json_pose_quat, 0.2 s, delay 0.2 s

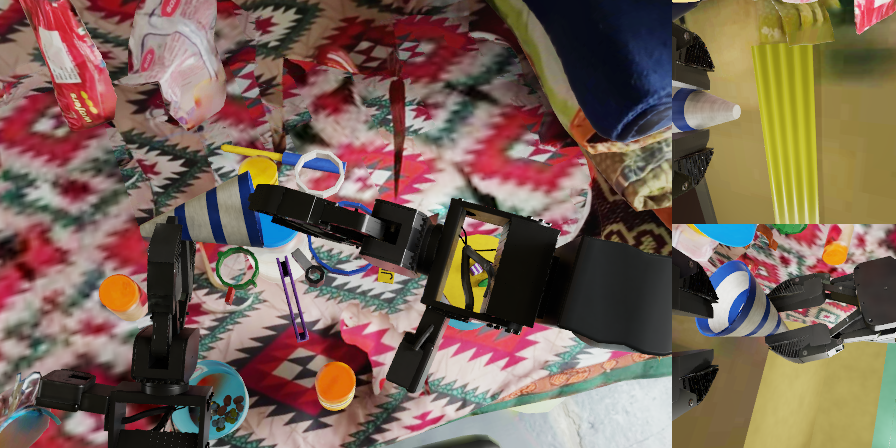R 398 19 302, 54 81 -21, -7 29 95, 29. L 416 121 258, 89 -29 35, -35 3 94, 37. Camera 158 6 865, 34 -8 -94, -23 -97 0
{"right": {"position": [0.398, 0.019, 0.302], "rotation": [0.247, 0.141, 0.765, 0.578], "gripper": 0.029}, "left": {"position": [0.416, 0.121, 0.258], "rotation": [0.644, 0.474, 0.320, 0.509], "gripper": 0.037}}

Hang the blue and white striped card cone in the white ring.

{"right": {"position": [0.403, 0.026, 0.301], "rotation": [0.248, 0.142, 0.764, 0.578], "gripper": 0.028}, "left": {"rotation": [0.644, 0.474, 0.320, 0.508], "gripper": 0.000}}
